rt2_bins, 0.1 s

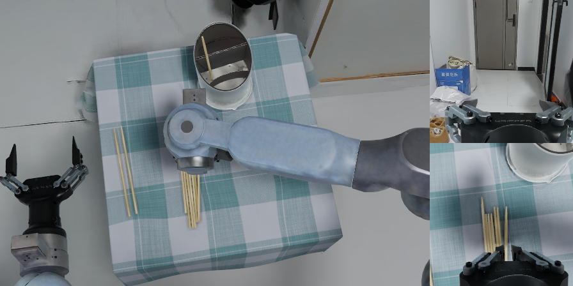R 508 29 31, 14 -2 -99, -13 -99 0, 13. L 537 299 199, 99 -1 -17, -1 -100 0, 103. Camera 178 47 1129, 31 -5 -95, -16 -99 0

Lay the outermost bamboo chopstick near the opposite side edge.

0 128 128 127 128 128 128 224 128 128 128 128 128 128 0
